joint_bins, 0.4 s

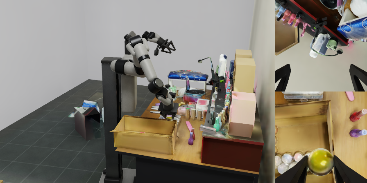R joints 2 147 -33 -111 54 -46 -51, 316 -439 178, 9 43 -90, 98 -21 0, 39. L joints 43 70 127 -142 28 -36 -89, 322 253 409, 79 2 -61, -33 85 -41, 89. Torso joints 640. Base. Camera 302 -1975 890, -10 93 -34, 99 11 0

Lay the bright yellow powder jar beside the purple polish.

135 126 153 137 163 162 115 95 128 128 128 128 128 128 128 253 128 128 128 128
